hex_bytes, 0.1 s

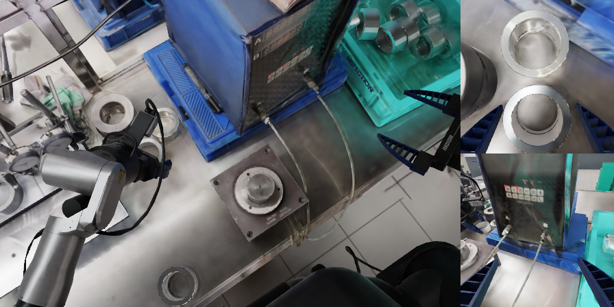R 311 692 271, -79 27 54, 57 3 82, 102. L -191 897 256, 18 90 39, 91 0 -42, 93. Camera 923, 0 96 28, 100 0 0

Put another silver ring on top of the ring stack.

8008008008008008000007FD7FF8058008008001DA
